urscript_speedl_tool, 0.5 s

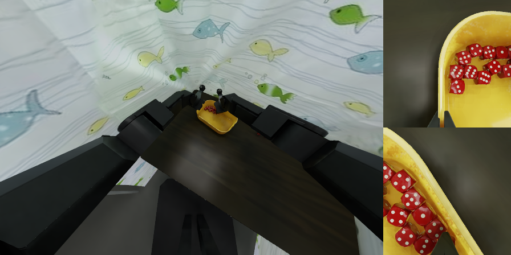R 190 568 464, -4 93 36, 96 -6 26, 0. L 65 548 479, 49 81 32, 73 -18 -66, 3. Base. Camera 598, 0 87 50, 100 0 0

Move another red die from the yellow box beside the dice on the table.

speedl(in_tool([-0.032, -0.027, -0.016, 0.03, 0.02, 0.00]), a=5) # right
rq_move(255) # right
speedl(in_tool([0.004, 0.001, -0.002, 0.00, 0.01, -0.01]), a=5) # left
rq_move(255) # left
set_base([0.000, 0.000, 0.000])
